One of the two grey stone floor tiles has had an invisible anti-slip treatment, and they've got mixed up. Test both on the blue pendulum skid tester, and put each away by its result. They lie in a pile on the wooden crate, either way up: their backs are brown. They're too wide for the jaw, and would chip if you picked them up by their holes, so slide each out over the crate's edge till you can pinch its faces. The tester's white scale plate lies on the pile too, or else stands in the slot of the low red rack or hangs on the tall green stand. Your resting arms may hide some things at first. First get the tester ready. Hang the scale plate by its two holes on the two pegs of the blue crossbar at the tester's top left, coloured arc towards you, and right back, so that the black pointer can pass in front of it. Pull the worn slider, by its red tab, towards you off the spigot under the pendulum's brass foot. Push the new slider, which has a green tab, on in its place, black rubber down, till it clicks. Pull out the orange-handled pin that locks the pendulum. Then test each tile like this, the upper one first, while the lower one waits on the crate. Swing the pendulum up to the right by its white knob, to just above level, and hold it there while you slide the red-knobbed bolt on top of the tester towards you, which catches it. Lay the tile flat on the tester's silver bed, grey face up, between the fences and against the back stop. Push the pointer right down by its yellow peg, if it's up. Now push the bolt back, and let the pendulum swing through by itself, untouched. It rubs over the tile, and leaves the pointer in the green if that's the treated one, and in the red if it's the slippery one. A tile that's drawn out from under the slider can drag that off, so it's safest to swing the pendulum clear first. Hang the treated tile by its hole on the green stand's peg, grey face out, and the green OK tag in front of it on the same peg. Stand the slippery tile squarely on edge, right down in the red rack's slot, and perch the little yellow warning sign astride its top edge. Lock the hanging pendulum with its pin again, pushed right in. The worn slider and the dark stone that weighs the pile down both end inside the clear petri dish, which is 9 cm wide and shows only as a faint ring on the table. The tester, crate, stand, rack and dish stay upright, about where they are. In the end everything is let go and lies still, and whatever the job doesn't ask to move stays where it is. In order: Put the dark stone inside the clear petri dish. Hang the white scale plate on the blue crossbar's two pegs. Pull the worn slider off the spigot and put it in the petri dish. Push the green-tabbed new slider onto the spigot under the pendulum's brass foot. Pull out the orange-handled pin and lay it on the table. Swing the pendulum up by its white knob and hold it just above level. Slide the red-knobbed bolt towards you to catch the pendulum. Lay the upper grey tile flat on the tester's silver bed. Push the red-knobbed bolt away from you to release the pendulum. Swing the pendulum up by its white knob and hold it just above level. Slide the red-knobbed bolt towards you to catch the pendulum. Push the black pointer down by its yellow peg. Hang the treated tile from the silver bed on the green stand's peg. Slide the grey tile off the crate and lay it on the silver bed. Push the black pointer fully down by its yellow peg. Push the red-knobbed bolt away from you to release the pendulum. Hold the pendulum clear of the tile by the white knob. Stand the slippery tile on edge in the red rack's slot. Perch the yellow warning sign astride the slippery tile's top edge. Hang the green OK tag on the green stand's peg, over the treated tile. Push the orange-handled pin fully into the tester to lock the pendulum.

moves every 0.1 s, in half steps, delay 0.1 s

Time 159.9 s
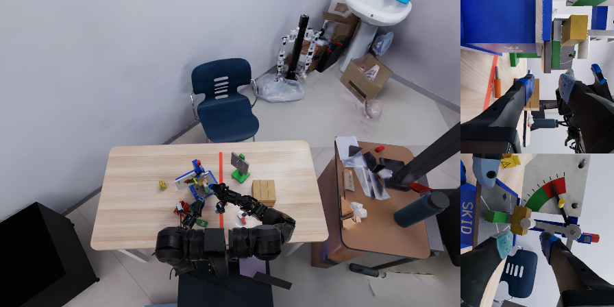C561 R471803374415522549481402510031e553770316 L465819366549499587499400499028e453783283

L495498498
L496500497
L496500497
L496500497
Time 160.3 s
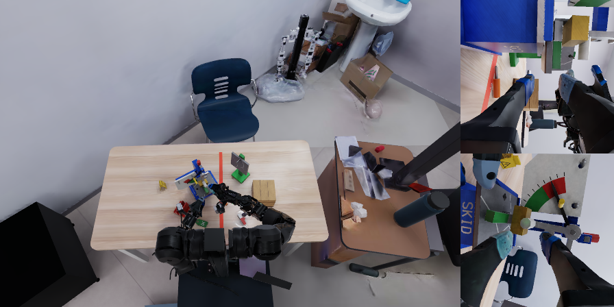C561 R471803374415522549481402510031e553770316 L465819366549500587499400500028e454782283

hold
hold
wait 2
R488504507
R475508512
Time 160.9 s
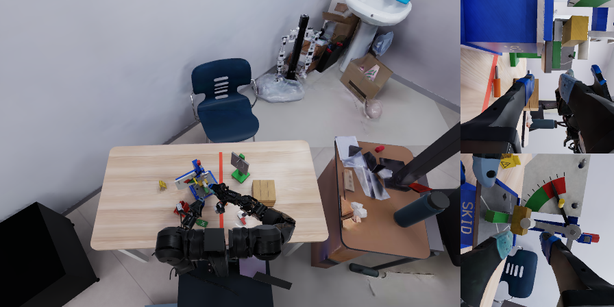C561 R470803375415522549481402510031e551771317 L465819366549500587499400500028e454782283

R464508513
R464510513
R477508508500498500478
R490502503500498500478
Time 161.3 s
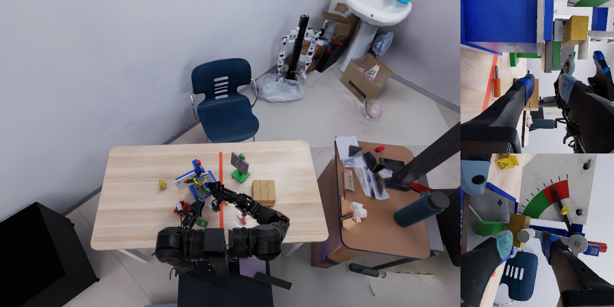C561 R465805377415522549481402511023e547772318 L465819366549500587499400500028e454782283

R500502500500500500487
R500498500501500502494
R497498499501500502493
R497500499502500499493
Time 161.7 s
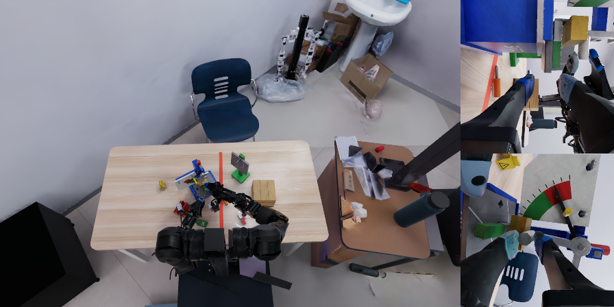C561 R465805377415522548481402511017e546772319 L465819366549500587499400500028e454782283

R513498507
R527498515
R535492522
R543488524 Le511500508
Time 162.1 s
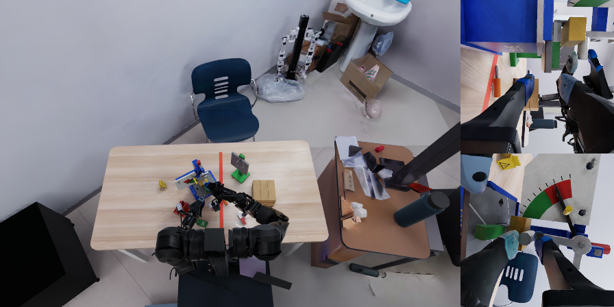C561 R467805378415523548480403510017e547771319 L465819366549500587499400500028e454782283

R529490516 L511500515e512502518
R510494506 L522498531502500499500
R503498501 L531494540
L533500539502504499500
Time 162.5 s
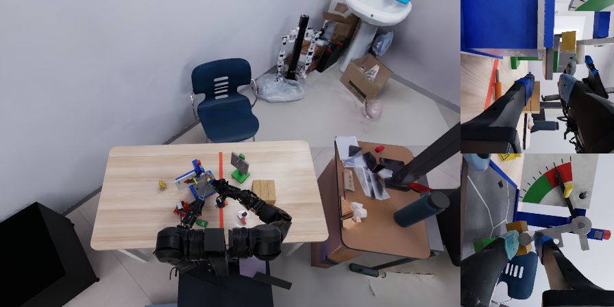C561 R471804380415523548480403510017e549770320 L466819369548500587501400500028e455783287

L530500538
L530498541
L521496525502502499472
L515496510502502499472
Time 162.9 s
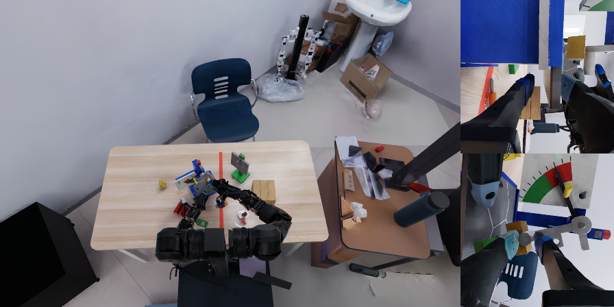C561 R471804380415523548480403510017e549770320 L470819376549499587501400499011e456783292

L507500501500500500486
L507500501500502500494
L507500501500502500494
L507500501500502500494
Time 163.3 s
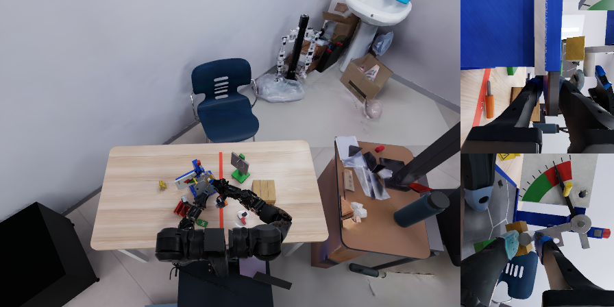C561 R471804381415523548480403510017e549770320 L470819376549499587501400498007e456783292

L507500501
L507500501
L504500500
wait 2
L511500482
L522500465
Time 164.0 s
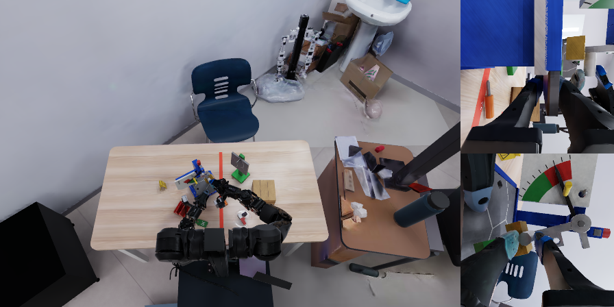C561 R471804381415523548480403510017e549770320 L471819375549499587501400499007e457782290

L532500450
L533498447
L536496441
L539492435
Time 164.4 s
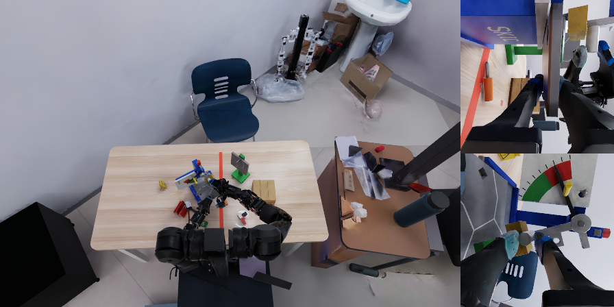C561 R471804381415523548480403510017e549770320 L476819366549500587501400499007e459781282

R493504495 L533492431500504504494
R483506491 L524492432500506509494
R477506488 L494500437499512523494
R474506487 L471510436498520538494
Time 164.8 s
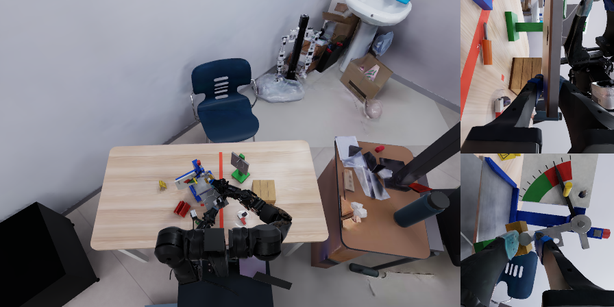C561 R470804380415523548479403509017e549771320 L482820351556508582512401501007e454778270

R474504487 L455512445498522545494e429482450
R474504487 L452508451498524545494e419478458
R482504489 L450504459499526544494
R488502495 L447500467501526543494
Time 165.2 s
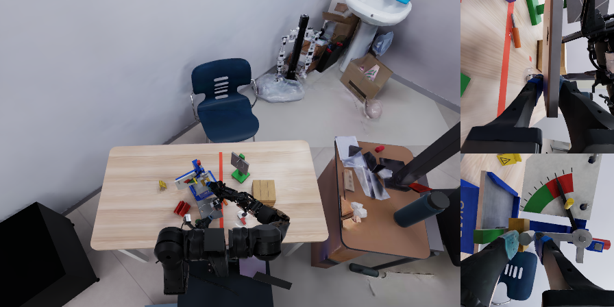C561 R467805378415523548479403509017e548771319 L474823342563528572540408501007e444775263

R495502498498500501514 L442496478501524543494
R495502498498500501514 L430496486502522545494e424472492
R496502500498502501511 L427490497502522545494e420472501
R498504501 L429488501502526545494
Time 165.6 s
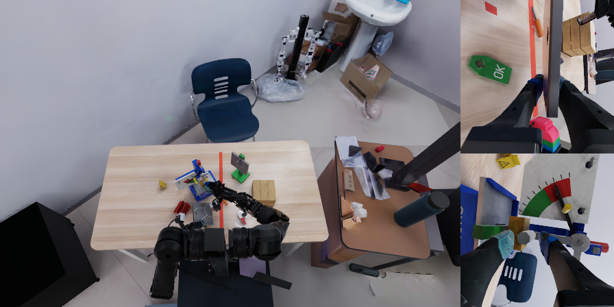C561 R466805377415522547480402509029e547772319 L461825338563550560566425493007e432771261

R500506500 L434482509504526544494
R500506500 L426482519505522545494
L422476528506522544494
L424474533506522544494
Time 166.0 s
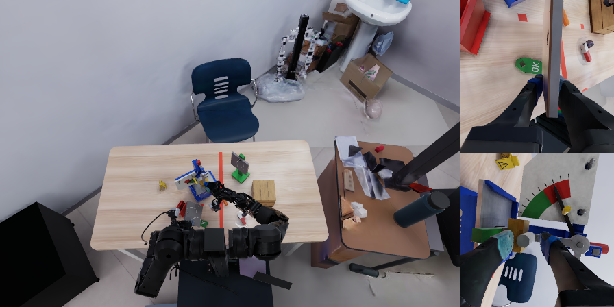C561 R465805377415521548481402510030e547772319 L448824338555569547583448480007e421767264

R516498491 L427470545510522547494
R531492482 L432468547510522547494
R540492478 L442466548509520545494
R544492480 L449464552510516547494
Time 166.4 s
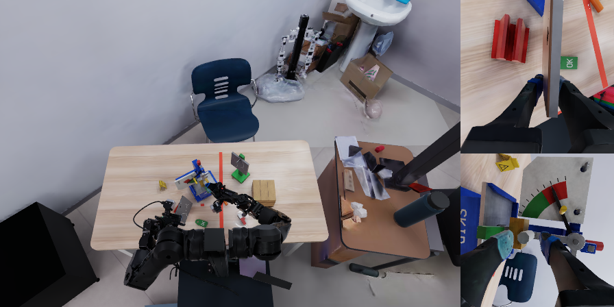C561 R469804374415521548481402510030e550771317 L434820345536583542591478465007e414764270

R525494488 L469478543510514538494
R511496496 L487492530508512527494
L497514515504506511494
L500524509
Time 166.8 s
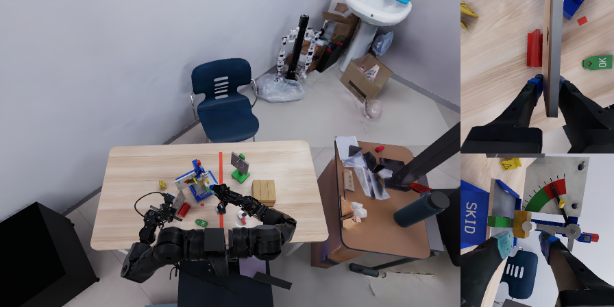C561 R472803372415521547481402510030e554770315 L430819351521587544591499458007e411764275

R504500503 L500516504
R504500503 L504504503
R504502503 L504494507
L504492507
